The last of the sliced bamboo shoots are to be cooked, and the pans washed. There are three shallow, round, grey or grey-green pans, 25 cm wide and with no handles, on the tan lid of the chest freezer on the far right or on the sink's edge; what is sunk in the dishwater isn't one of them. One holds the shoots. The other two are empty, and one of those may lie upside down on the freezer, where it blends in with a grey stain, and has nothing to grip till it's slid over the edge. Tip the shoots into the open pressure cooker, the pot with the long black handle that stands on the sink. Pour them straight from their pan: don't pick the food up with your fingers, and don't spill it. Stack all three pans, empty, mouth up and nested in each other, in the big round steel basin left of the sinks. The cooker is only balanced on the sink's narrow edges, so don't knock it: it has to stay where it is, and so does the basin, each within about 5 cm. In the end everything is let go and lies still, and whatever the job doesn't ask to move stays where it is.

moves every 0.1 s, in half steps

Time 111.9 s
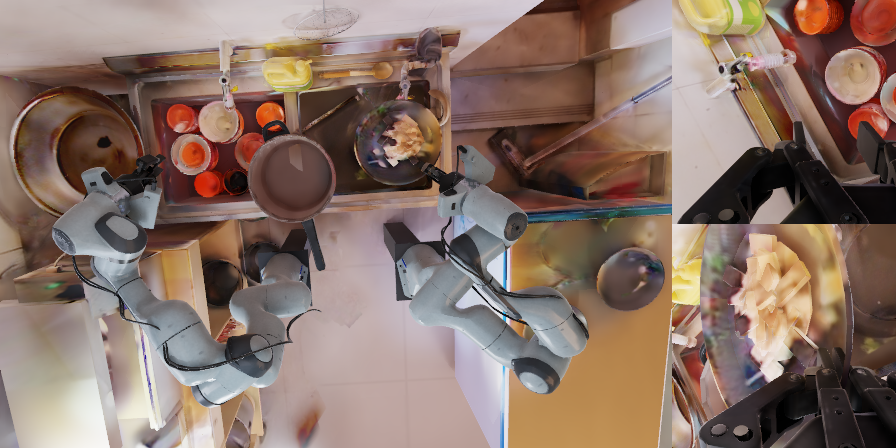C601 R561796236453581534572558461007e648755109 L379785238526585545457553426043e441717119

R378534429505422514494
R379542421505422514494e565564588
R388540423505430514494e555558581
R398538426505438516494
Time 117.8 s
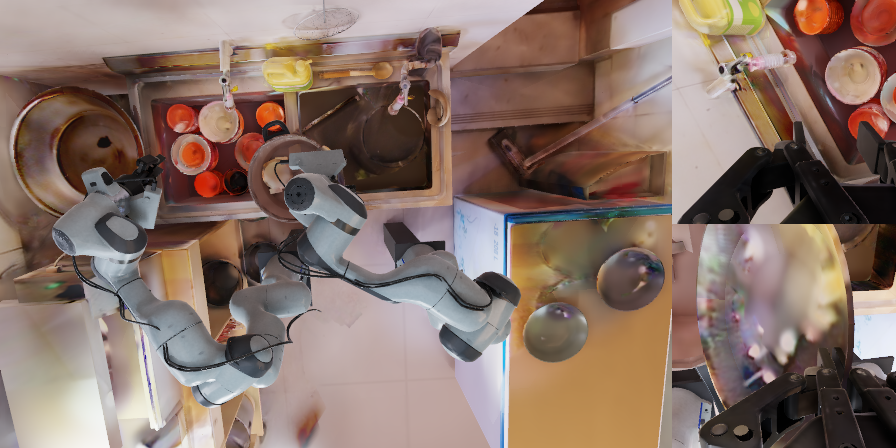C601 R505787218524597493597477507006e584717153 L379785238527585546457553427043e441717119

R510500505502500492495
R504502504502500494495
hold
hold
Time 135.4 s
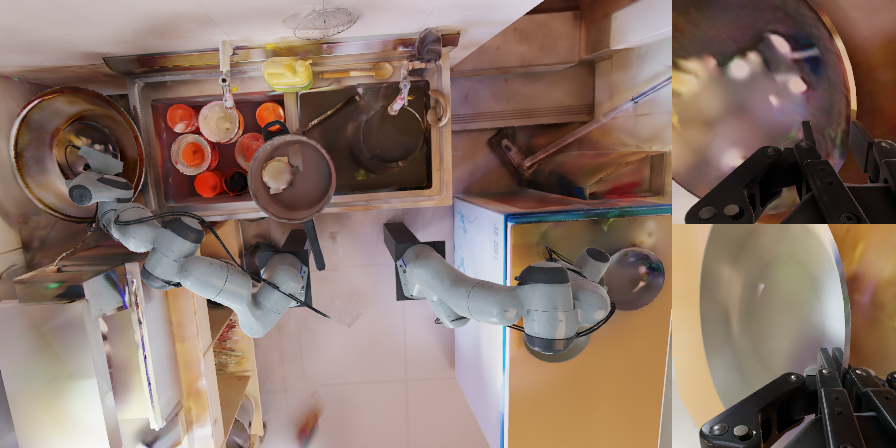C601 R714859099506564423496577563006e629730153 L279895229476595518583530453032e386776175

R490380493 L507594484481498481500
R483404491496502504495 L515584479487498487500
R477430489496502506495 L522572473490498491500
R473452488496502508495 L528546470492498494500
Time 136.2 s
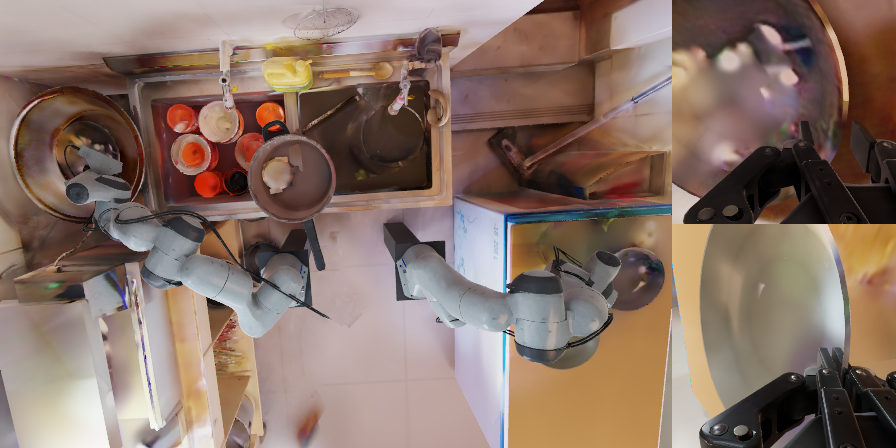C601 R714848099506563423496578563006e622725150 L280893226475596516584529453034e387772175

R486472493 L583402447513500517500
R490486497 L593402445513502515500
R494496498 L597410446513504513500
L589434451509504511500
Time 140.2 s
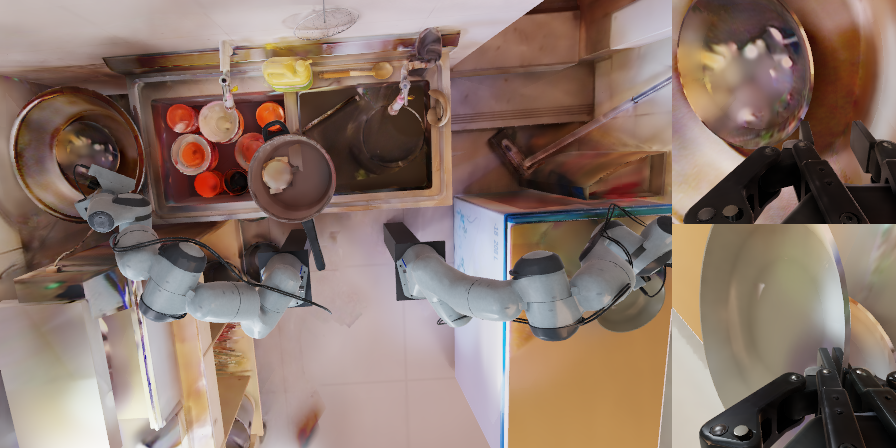C601 R752831143524574437464567564006e630732160 L294870217462589526578546457034e397745163

R593462590513472511495
R576470567509478511495
R561478550508482508495
R542488527504490506495
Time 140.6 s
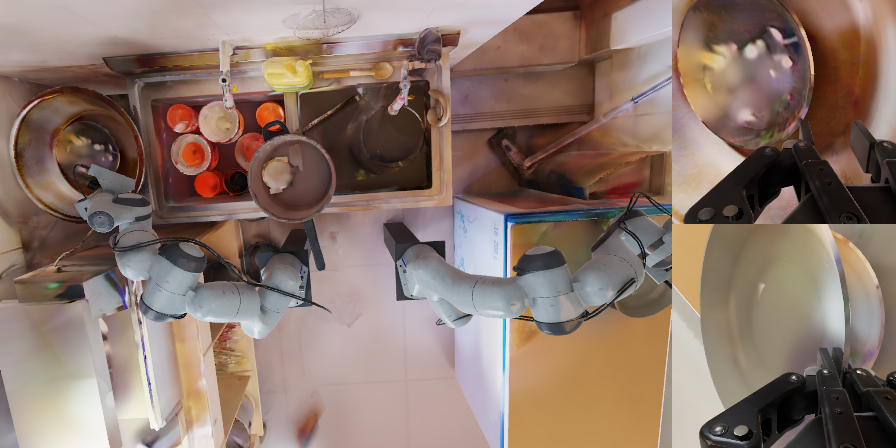C601 R761826154527578444455562564006e634735162 L294870217462589526578546457034e397745163

R527496512502494504495
R518500503
R512500499
R510498499
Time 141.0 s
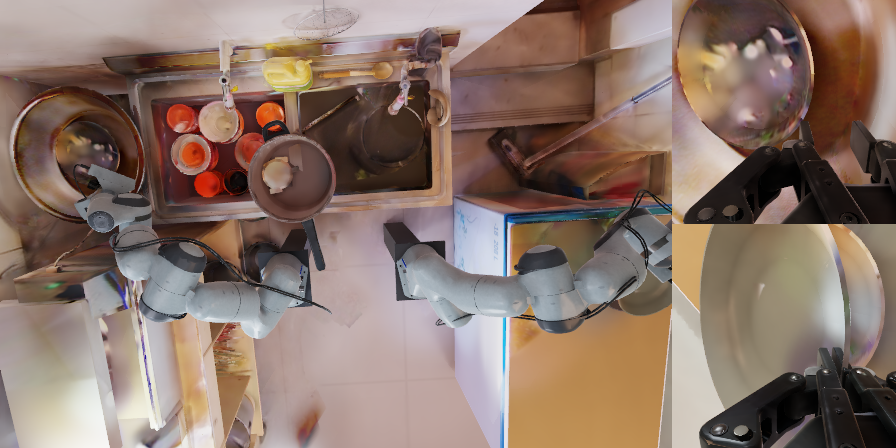C601 R763827155527579445454561564006e635737163 L294870217462589526578546457034e397745163

R510496499
R508496500
R506498500
hold
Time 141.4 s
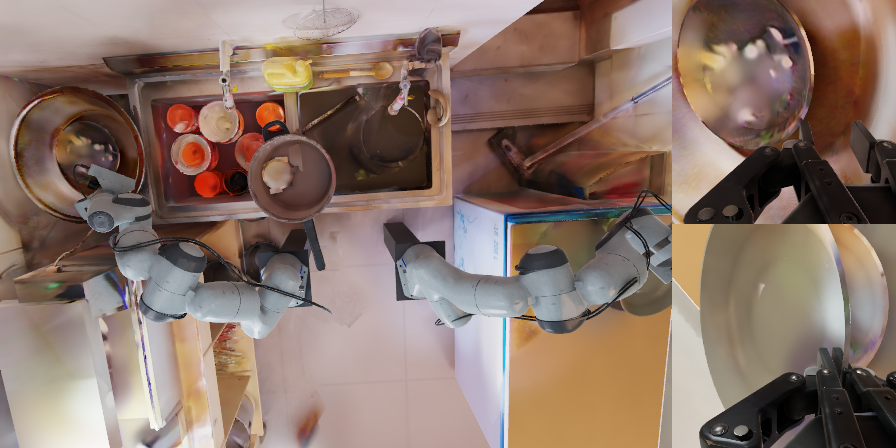C601 R764826155527579445453561564006e636737162 L294870217462589526578546457034e397745163

hold
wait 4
R502520494496500498495
R505538486494500498495
R509572477488500495495
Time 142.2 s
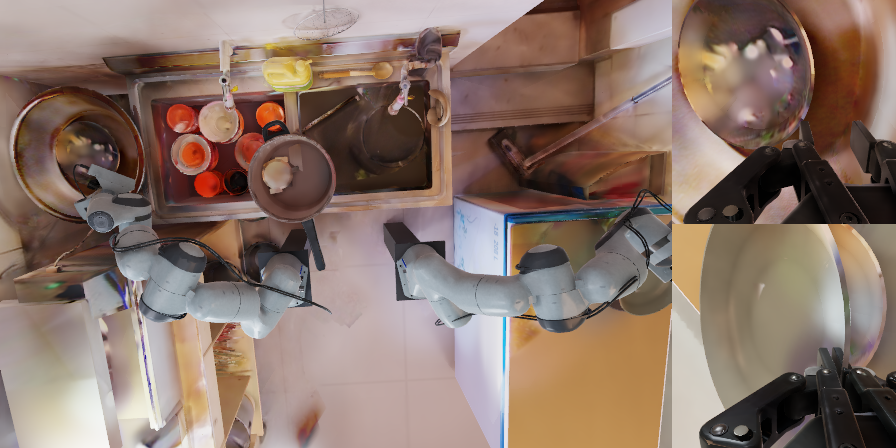C601 R764828155527579445452561563006e636738163 L294870218462589526578546457034e397745163

R516596469485500491495
R518604467483500487495
R516602469485500487495
R511584477489500487495
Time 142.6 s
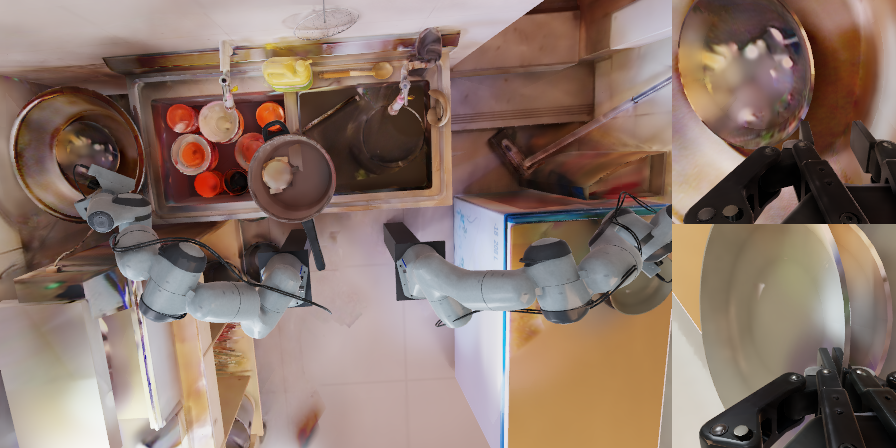C601 R766844151527574439453566559006e642745166 L294870217462589526578546457034e397745163

R507566484491498489495
R505550490493498490495
R502540494494498492495
R502524496504498496514
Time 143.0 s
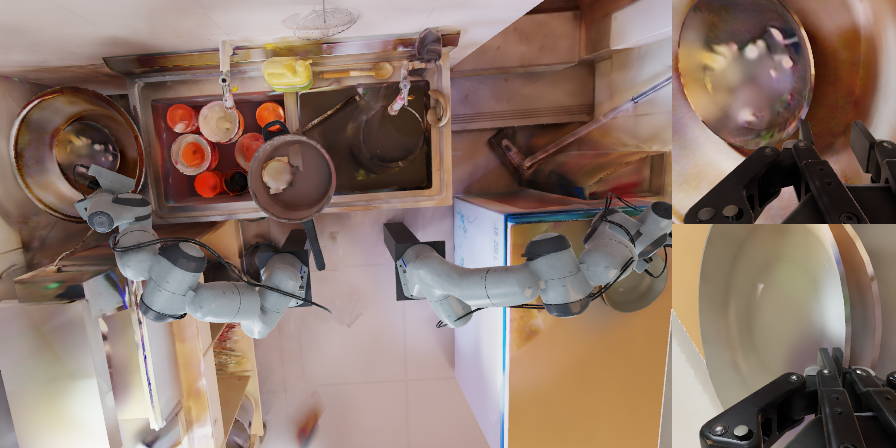C601 R766853150528573437454568558006e645749167 L294870217462589526578546457034e397745163

R502510494512498501505
R502508496529500510511
R498510496547500519500
R498510496559500526513
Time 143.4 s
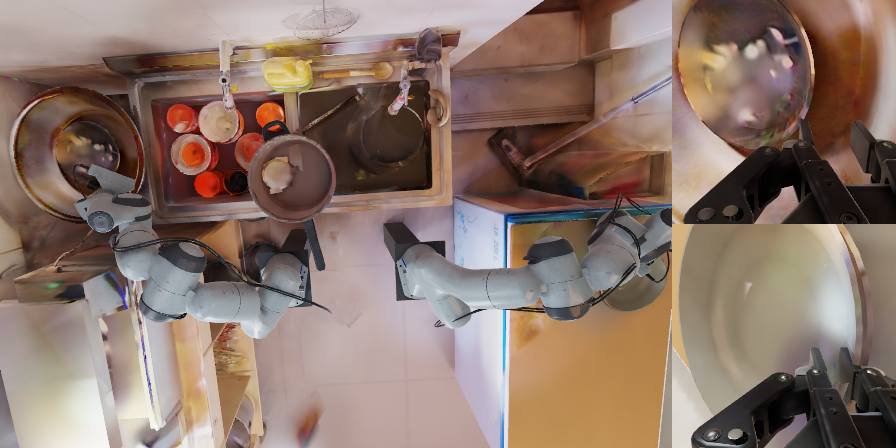C601 R767855151523582447451556566018e647749164 L294870217462589526578546457034e397745163

R498506498566498528507
R496506500566498528513
R492512504564498530506
R487514509553500525509
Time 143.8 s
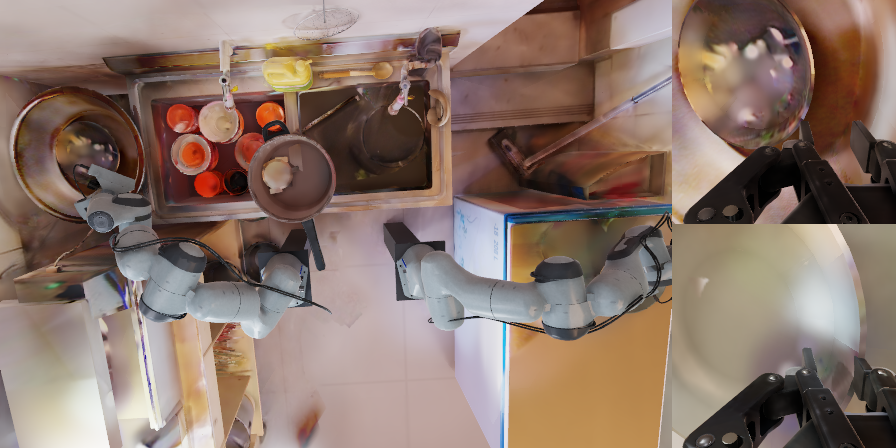C601 R767854150510597477444524580030e650748152 L294870217462589526578546457034e397745163

R489516515545500521505
R489520523527500514500
R486526531515500509500
R482514537506502504500
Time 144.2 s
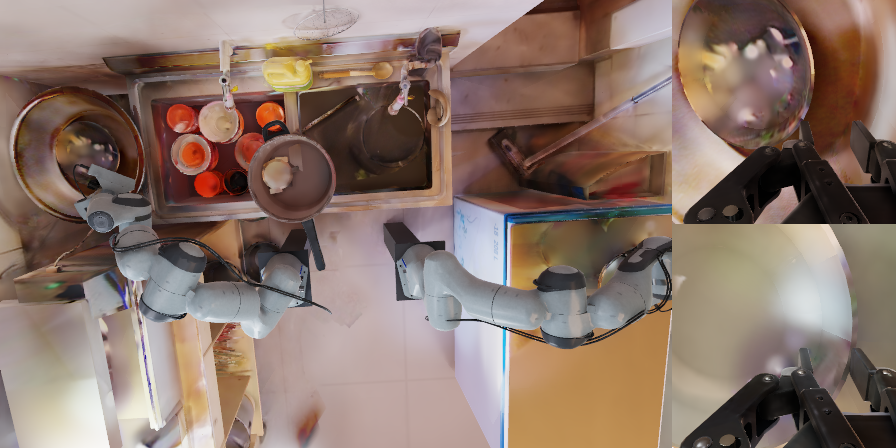C601 R767853151504600491443510581034e651749146 L294870217462589526578545457034e397745163

R480496539500502502500
R478486535486506493500
R472480528475510486500
R467474524457514475500
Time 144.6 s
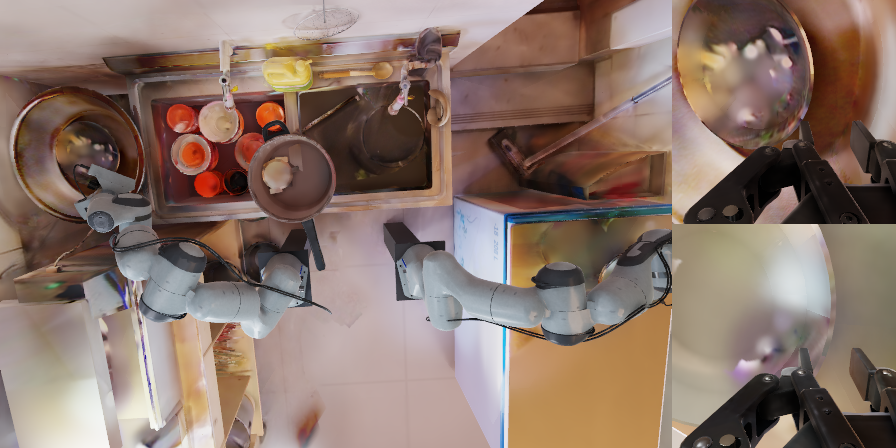C601 R767848156508598485443517581034e649747150 L294870217462589526578545457034e397745163

R458474526450516469500
R452474525446516465500
R450474525446516463500
R453478517452514465500
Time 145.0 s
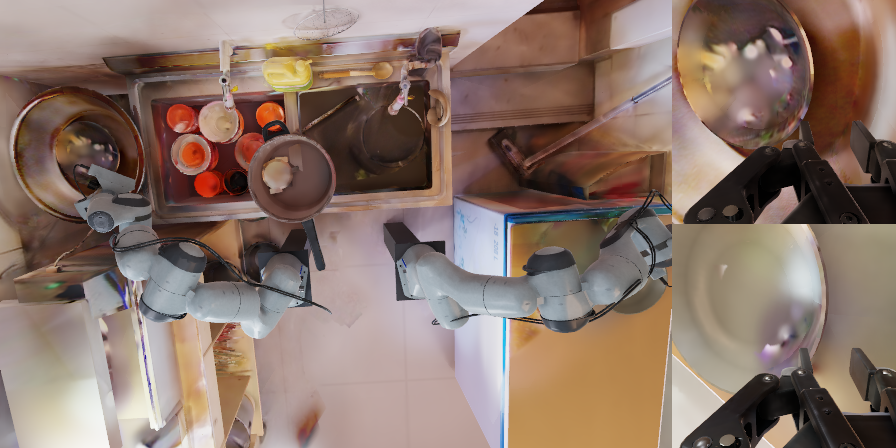C601 R766841162522587456454549574034e642743161 L294870217462589526578545457034e397745163

R457484511458514467500
R460492502467512476500
R462498494475510480500
R469506488485508489500
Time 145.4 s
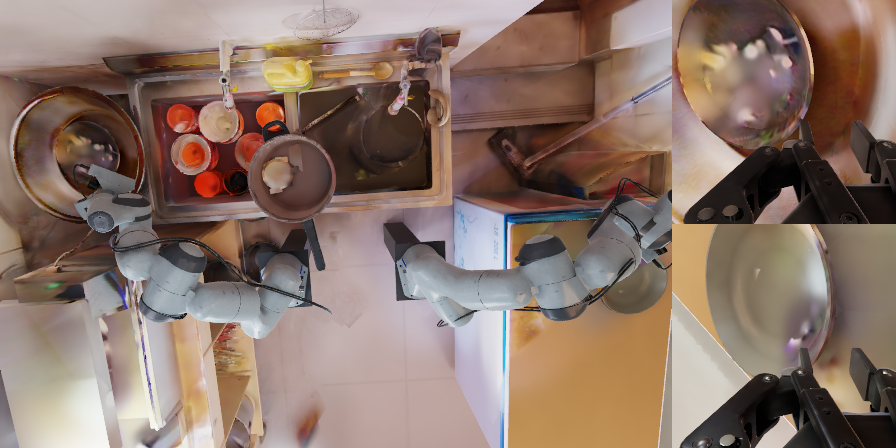C601 R763837165530576442463566566034e638742168 L294870217462589526578545457034e397745163

R473512486492506494500
R475516484
R477518487
R475520488
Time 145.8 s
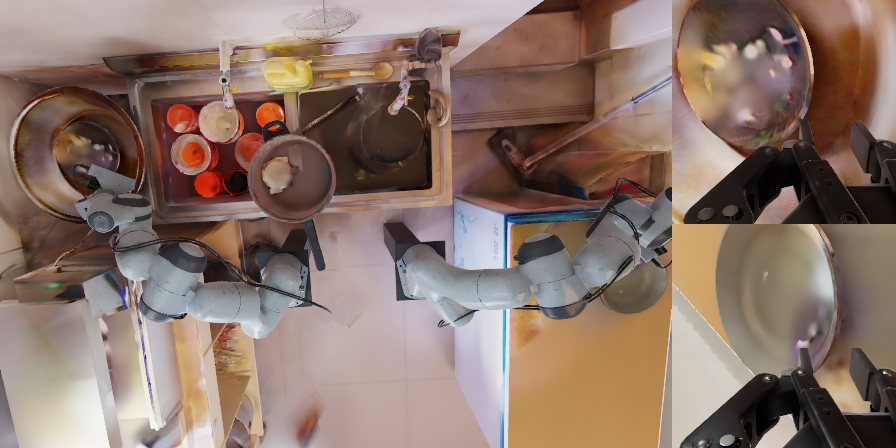C601 R763836164531573439466568564034e637742169 L294870217462589526578545457034e397745163

R474520492
R476520495
R482514499
R490508499
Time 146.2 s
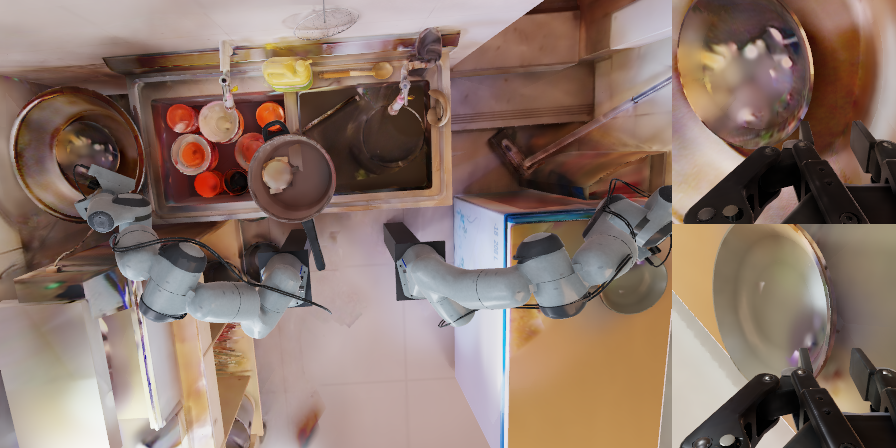C601 R760839163530572438467569564034e637742170 L294870217462589526578545457034e397745163

hold
hold
hold
hold
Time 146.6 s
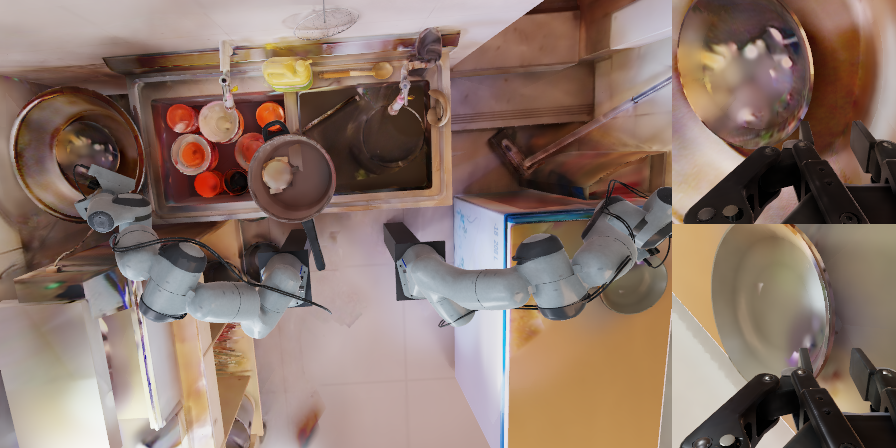C601 R760839163531573438467569565034e636741169 L294870217462589526578545457034e397745163

hold
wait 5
R509522490496498498500
R515542479492498496500
R522576461484500493500
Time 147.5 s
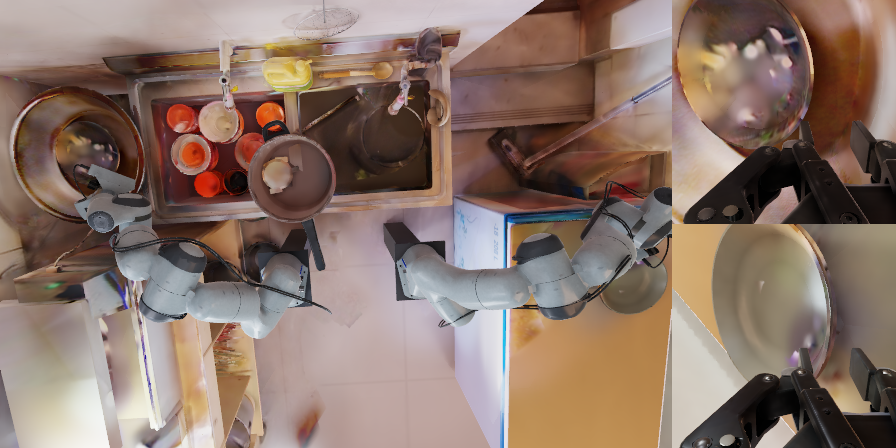C601 R760840162532572438467570564034e636741170 L294870217462589526578545457034e397745163

R529602448481502491500
R533604444481502491500
R537596446485502491500
R541574450488502491500
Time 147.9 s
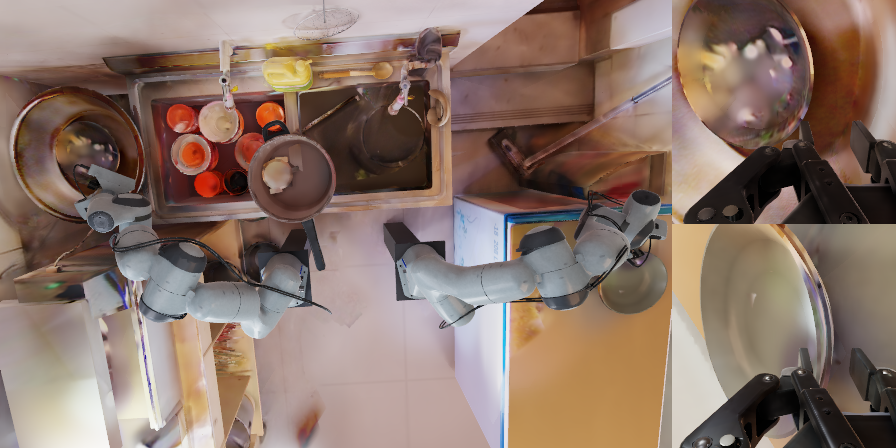C601 R762856153533565432469576557034e642749173 L294870217462589526578545457034e397745163

R547554453492500492500
R549542457496500494500
R547536457
R538524470
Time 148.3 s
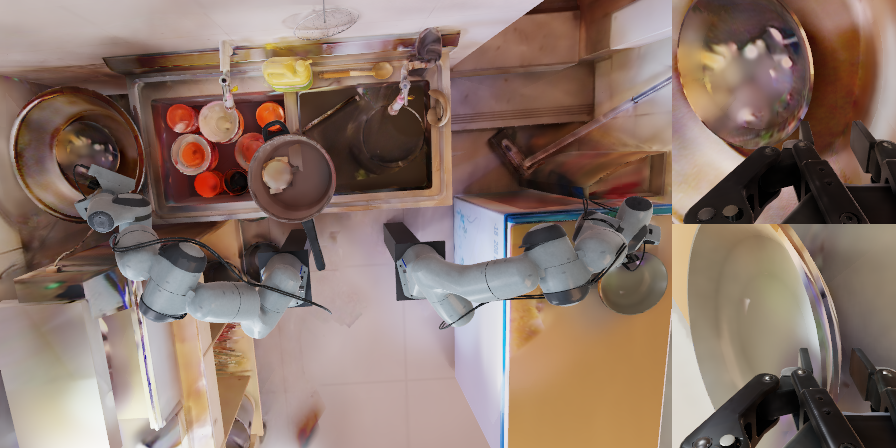C601 R766863146534564431470577556034e646755173 L294870217462589526578545457034e397745163

R531514484
R524504495498500496466
R522500503498500496466
R520498503498500496469
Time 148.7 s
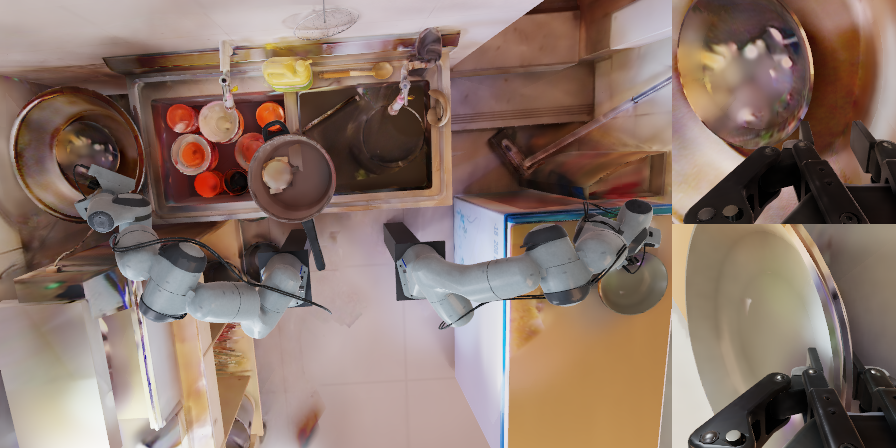C601 R768864144535563431470577556019e648756173 L294870217462589526578545457034e397745163

R516502505498500498479
R512506507498500498483
R512504505498500498484
R508482504500502498484
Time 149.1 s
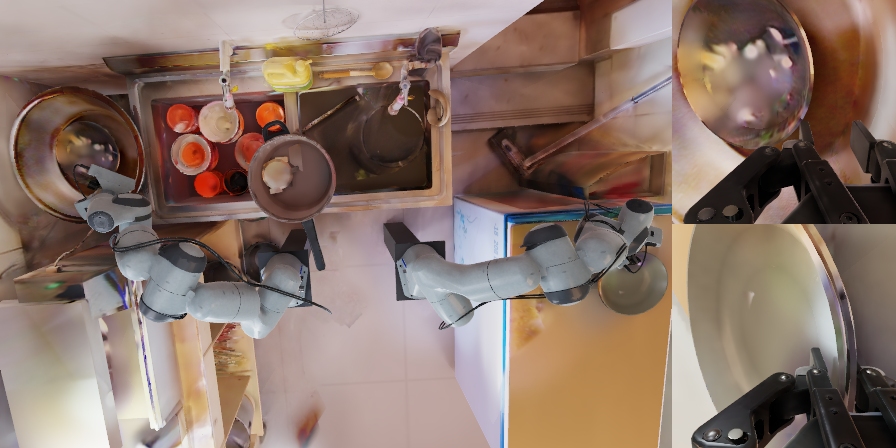C601 R769864144536563431471578555017e648757173 L294870217462589526578545457034e397745163

R504460502
R502426500
R500392500
R500376498
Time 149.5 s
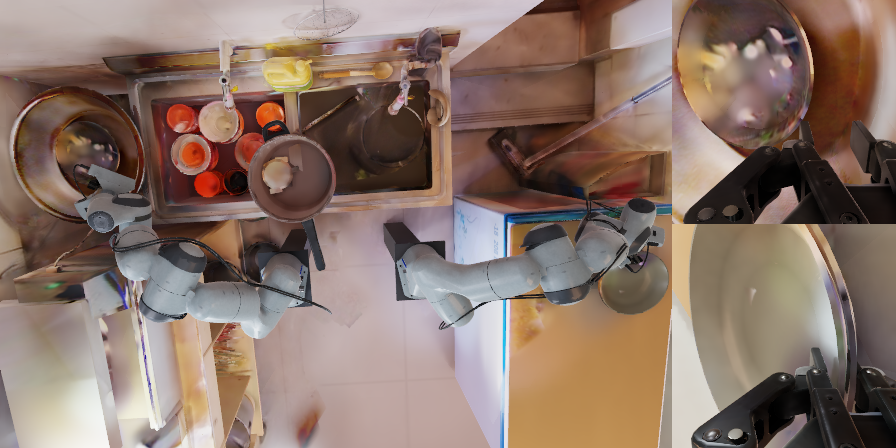C601 R770862146536563432472577557017e648757173 L294870217462589526578545457034e397745163

R496364494
R493376488
R487396483494502504490
R483418483492502504490
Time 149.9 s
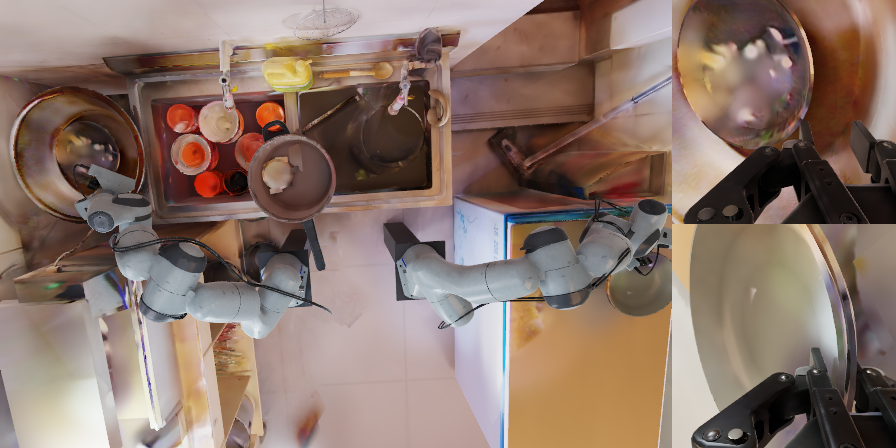C601 R772854147537564433472577558017e646753172 L294870217462589526578545457034e397745163

R481430483492502506490
R481436483494502504490
R483434483494502504490
R485438485
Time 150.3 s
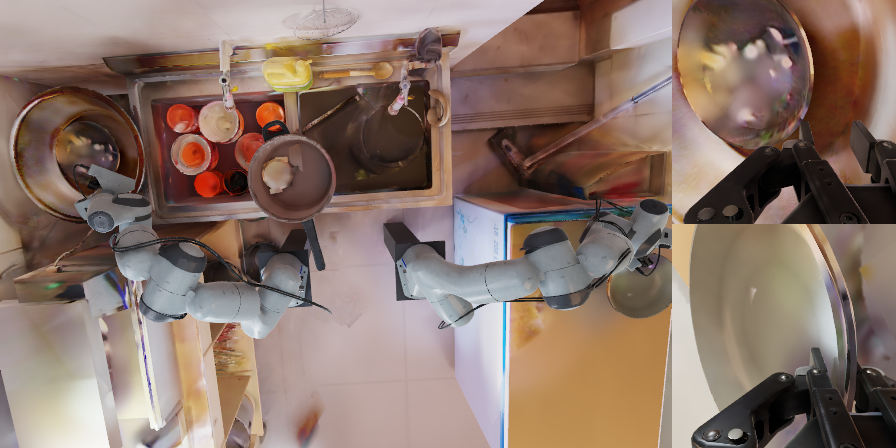C601 R771852146535563431471578556017e645752171 L294870217462589526578545457034e397745163

R489444489
R494460494
R498478498
R500494500
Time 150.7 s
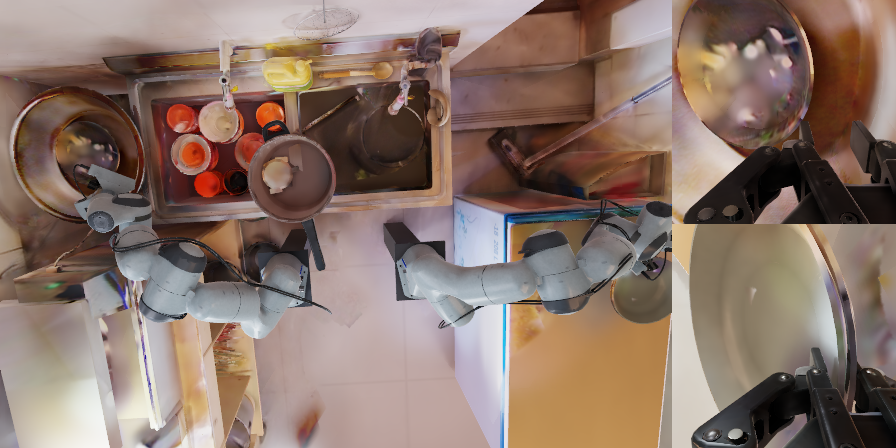C601 R769845144534563430471578556017e643748170 L294870217462589526578545457034e397745163

R502506502
R506508502
R508506502
R512502501
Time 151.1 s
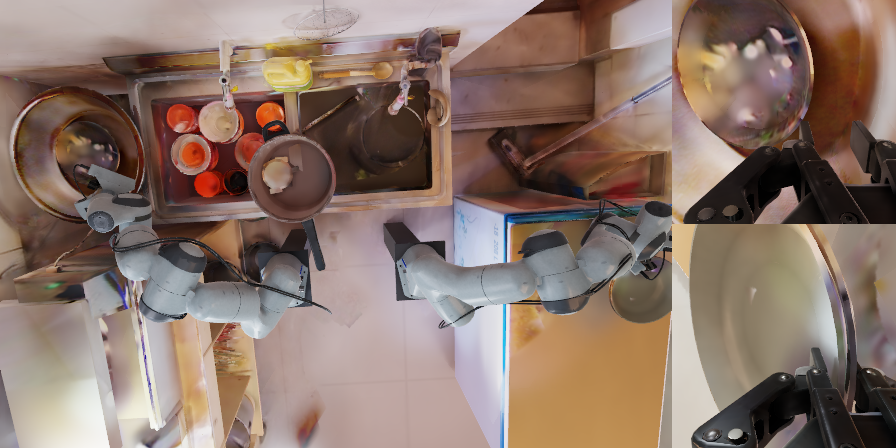C601 R768846145534563430471577556017e642748170 L294870217462589526578545457034e397745163

R512502501
R512502501
R512502501
R512500501
R512500501
R510500501
R508500500
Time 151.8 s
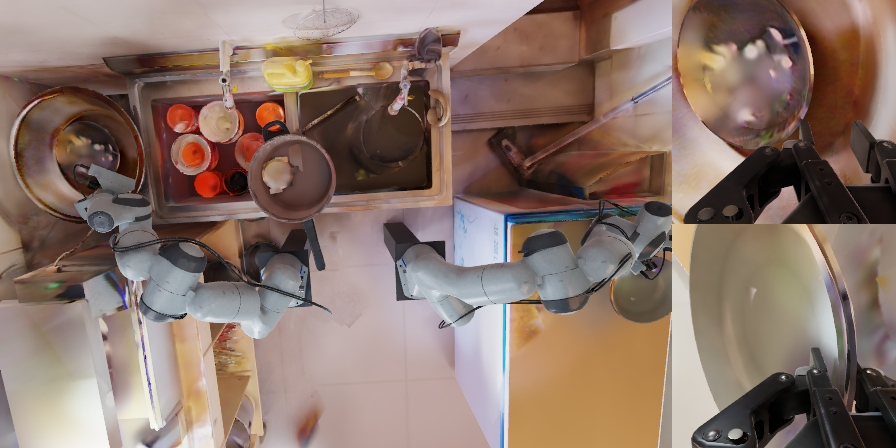C601 R769846145535563430471578556017e643748171 L294870217462589526578545457034e397745163

R506500500
hold
hold
hold
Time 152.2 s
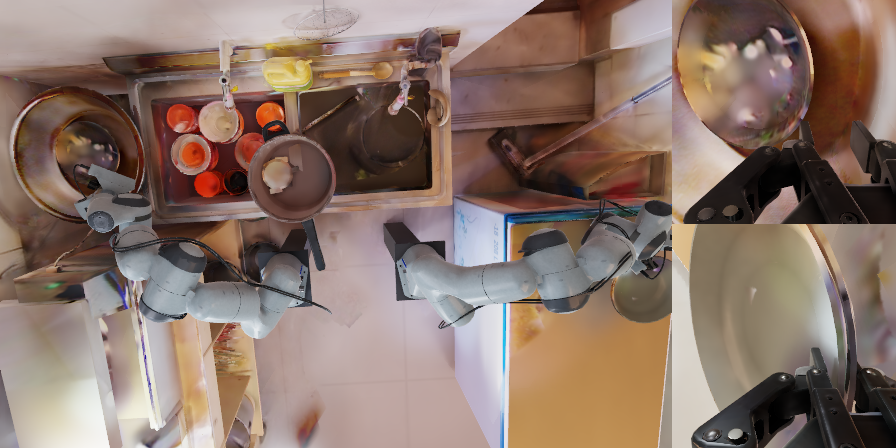C601 R770846145535562430472578556017e643749171 L294870217462589526578545457034e397745163

hold
hold
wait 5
R481492513502490506490 L520490501496506498500
R464484526505482512490 L540478504494512498500
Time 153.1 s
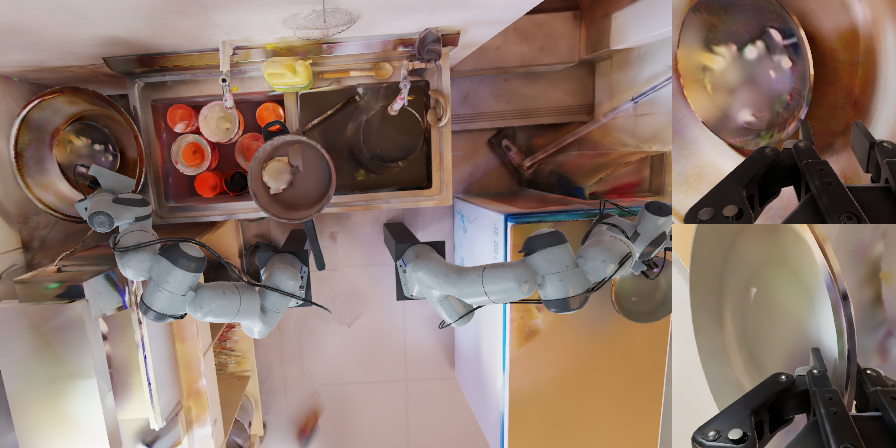C601 R770846145536563431471578555017e642748170 L295870218462589526577545456034e398744163

R431470548509468521490 L576458511490522495500
R396456566512456529490 L607442512487530491500
R359440586514442535490 L639426514485540489500
R332430598516434539490 L662414512483548489500
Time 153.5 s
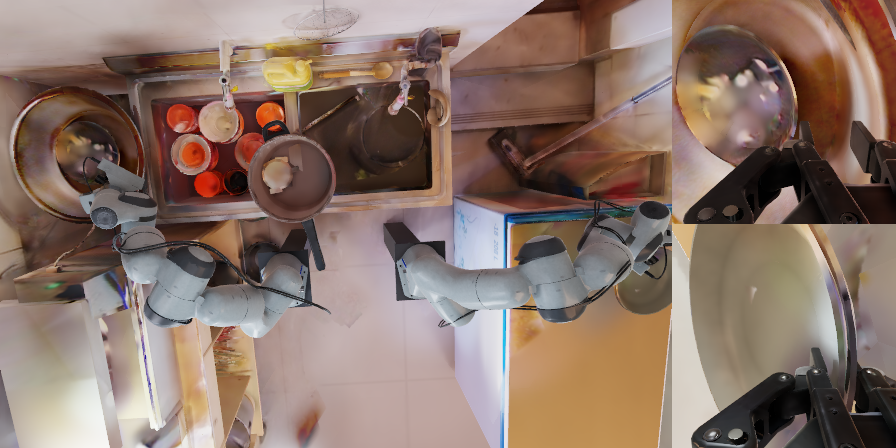C601 R763841154542569441451572549017e635739167 L307863222467591526571541443034e406737162

R313424607516426537490 L676408509485554491500
R305422611516422535490 L682406505485558491500
R301424610514418531490 L684408503488560491500
R301424610514418527490 L682408505490560493500
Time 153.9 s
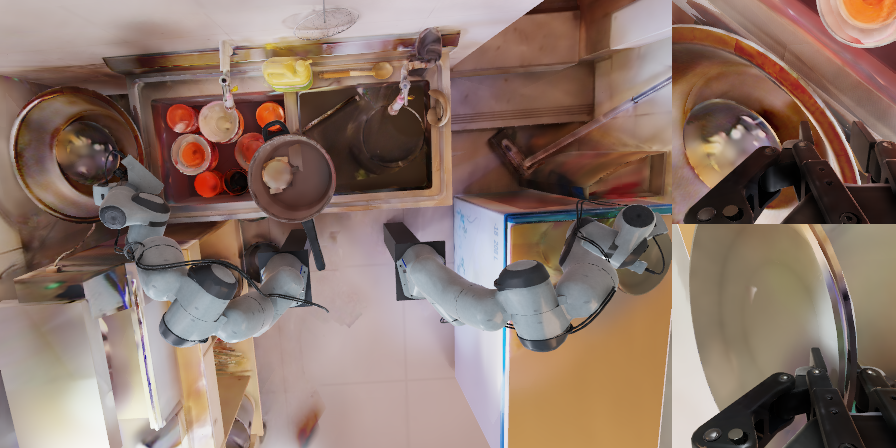C601 R741831169548578460425560529017e616724155 L331850226478594527554535424034e422725154

R305424609513416523490 L682410509494562494500
R307424609515416519490 L680410509496562496500
R309424611515414515490 L680410511500564494500
R311422613517414515490 L680410513502564494500
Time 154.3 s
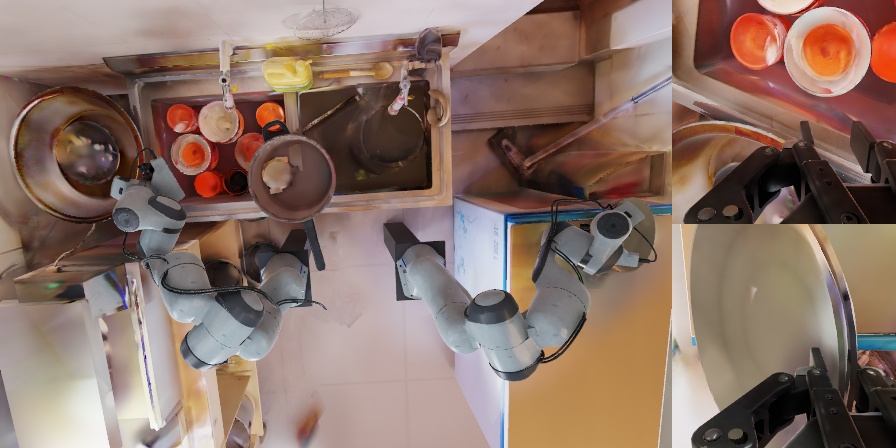C601 R718822184551584482414551497017e597717140 L357839228488595529530532410034e438718143

R313422613519414513490 L679410517506564492500
R317422613521414511490 L677410519508564492500
R319422609521414509490 L677410519512566493500
R321424606524416507490 L677410519513566491500
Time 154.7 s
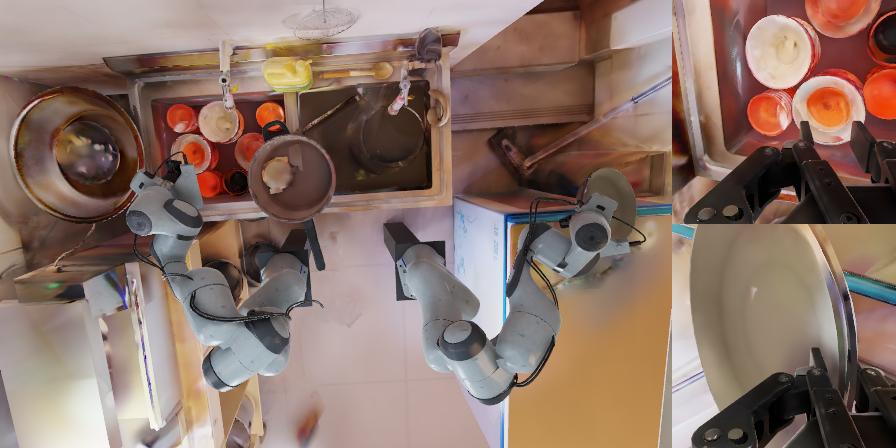C601 R695814199547588505419545463017e584718122 L382827231502594533502533406034e451716130

R322426602524416507490 L677410519515568491500
R320426599525416510490 L677410519517568489500
R320428597525414510490 L675410520519568489509
R320428597527414510490 L675410518519568487509
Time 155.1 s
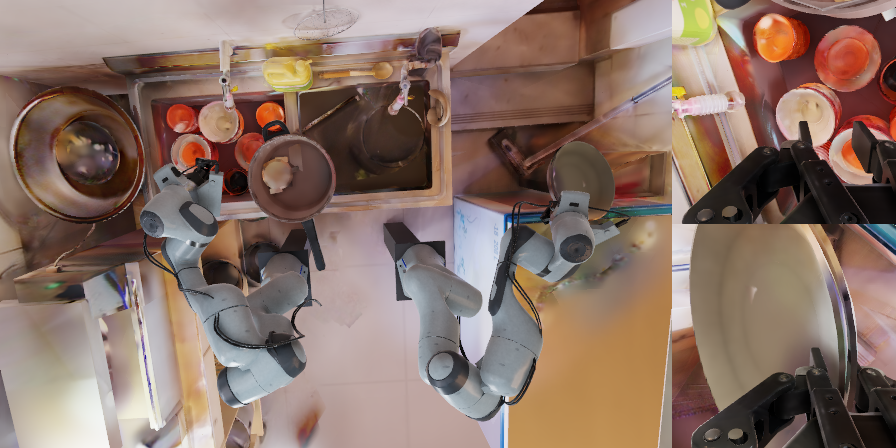C601 R672807212536590525437543435017e582724103 L408816234517592534474538411040e459717118

R320430597529414512490 L675410518519568485508
R318432595529416512490 L675410518521568483500
R318436593531416514490 L673408518521568483500
R316438589531416514490 L673406520523568481500
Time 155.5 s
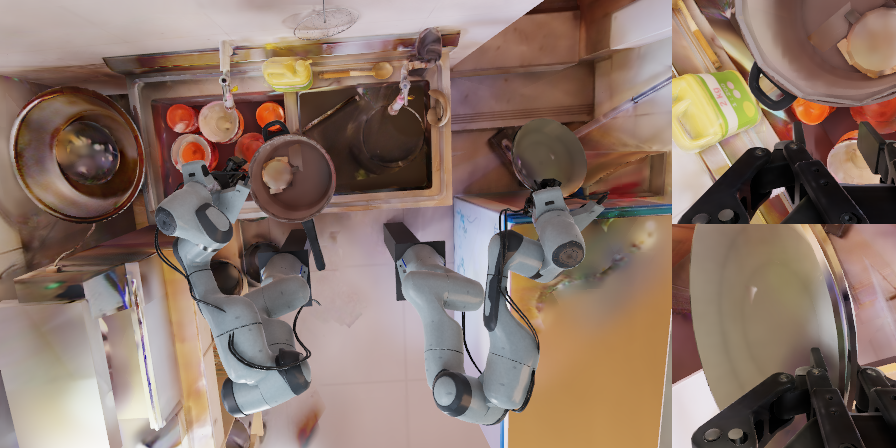C601 R649802224517590541466544417017e590732090 L434806235533589532450546426044e460719108

R315440585531416516490 L673402520523568481500
R313442581531416518490 L673400522523568479500
R309446577531416520490 L671400520525568479500
R307450573531416520490 L669400520525568477500
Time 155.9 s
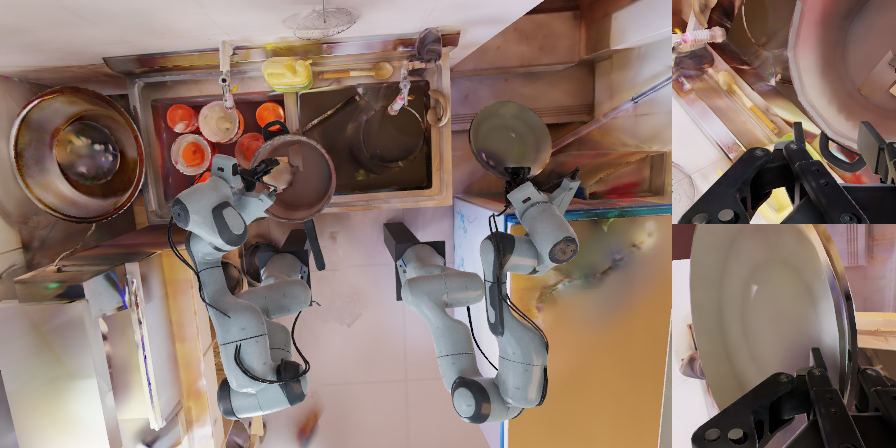C601 R625800234494588548499548412017e606739086 L459796236549583527434556450044e457720104

R306456565531416522490 L655406517523562479500
R302458558531418522490 L639412516521556479500
R301466550531418524490 L611426519519544481500
R297470544531418526490 L587438519515536483500
